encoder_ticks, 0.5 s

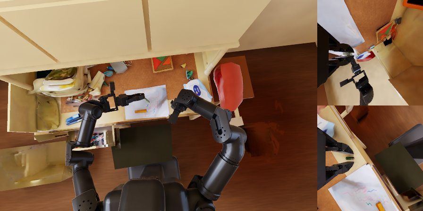R joints 58 -148 -26 -94 -14 -13 42, 455 -230 24, 0 1 -100, 56 83 1, 27. L joints -50 25 -39 -68 75 56 -36, 546 -17 115, 14 -97 -21, -54 -25 81, 10. Camera 279 -84 1187, 18 -2 -98, -13 -99 0
2708,362,1756,973,1889,1898,2527,27,1478,2337,1606,1273,2898,2688,1643,10

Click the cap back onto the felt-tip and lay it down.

2720,357,1756,979,1892,1902,2520,28,1497,2325,1640,1265,2953,2714,1720,0
